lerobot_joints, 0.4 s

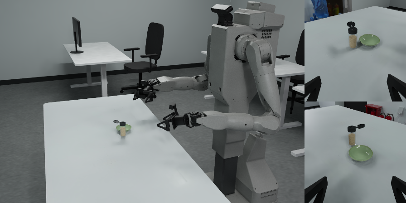R joints 9 -29 -4 104 -18 -16 43, 560 -258 143, 69 68 -26, 70 -71 1, 89. L joints -6 22 -6 -108 13 21 35, 561 138 141, 68 -68 -26, -71 -71 0, 89. Torso joints -263. Base. Camera 1223 1723 894, -33 -88 -34, -93 35 0
{"right_j1.pos": 8.9, "right_j2.pos": -28.6, "right_j3.pos": -4.3, "right_j4.pos": 104.3, "right_j5.pos": -18.2, "right_j6.pos": -16.4, "right_j7.pos": 43.4, "right_grip.pos": 99, "left_j1.pos": -6.3, "left_j2.pos": 22.1, "left_j3.pos": -5.9, "left_j4.pos": -108.4, "left_j5.pos": 12.6, "left_j6.pos": 21.2, "left_j7.pos": 34.9, "left_grip.pos": 99, "t1.pos": -262.6, "forward.pos": 0.0, "left.pos": 0.0, "turn_left.pos": 0.0}

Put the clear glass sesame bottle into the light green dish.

{"right_j1.pos": 8.9, "right_j2.pos": -28.6, "right_j3.pos": -4.3, "right_j4.pos": 104.3, "right_j5.pos": -18.2, "right_j6.pos": -16.4, "right_j7.pos": 43.4, "right_grip.pos": 99, "left_j1.pos": -6.3, "left_j2.pos": 22.1, "left_j3.pos": -5.9, "left_j4.pos": -108.4, "left_j5.pos": 12.6, "left_j6.pos": 21.2, "left_j7.pos": 34.9, "left_grip.pos": 99, "t1.pos": -262.6, "forward.pos": 16.6, "left.pos": -4.9, "turn_left.pos": 0.0}
